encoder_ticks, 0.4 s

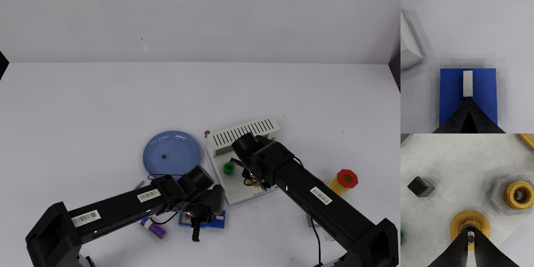R joints 33 92 74 -62 17 58, 294 -166 88, 31 -14 -94, -43 -90 0, 7. L joints -53 97 63 -34 20 39, 182 -29 39, -5 -49 -87, -99 11 -1, 2. Camera -45 -5 877, 52 2 -85, 2 -100 -1
2427,3092,2895,1339,2246,2706,7,1448,3152,2767,1662,2273,2497,2

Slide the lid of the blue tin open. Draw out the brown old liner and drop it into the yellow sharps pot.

2428,3090,2909,1325,2245,2707,0,1450,3150,2770,1661,2274,2495,2
